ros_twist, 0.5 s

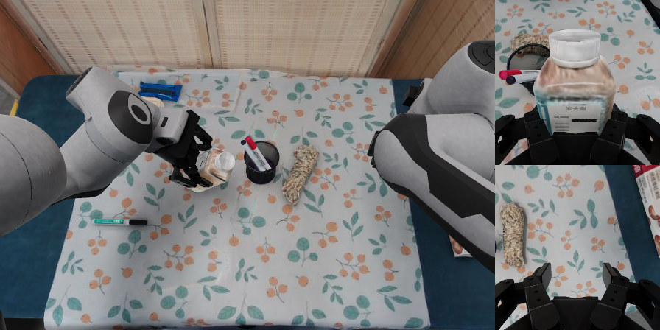R 406 -314 229, 0 -1 -100, -40 -92 0, 62. L 443 73 155, -16 -58 -80, -96 27 0, 60. Camera 139 -20 865, 40 1 -91, -2 -100 -2

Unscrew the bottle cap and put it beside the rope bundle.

right_twist: {linear: {x: -0.004, y: 0.144, z: 0.016}, angular: {x: 0.01, y: 0.00, z: -0.35}}
right_gripper: {position: 0.062}
left_twist: {linear: {x: -0.059, y: -0.062, z: -0.001}, angular: {x: -0.65, y: 0.13, z: 0.23}}
left_gripper: {position: 0.035}
